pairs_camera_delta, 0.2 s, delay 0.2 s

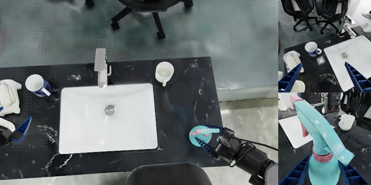R 244 156 907, -72 -38 58, 60 -76 24, 59. L -412 75 773, 26 -55 79, 95 30 -10, 101. Camera 1015, 0 -32 -95

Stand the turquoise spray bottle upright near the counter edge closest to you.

R: position x=+0 y=+2 z=+4 rotation rx=-0.3 ry=-0.2 rz=+0.1 grip=-41
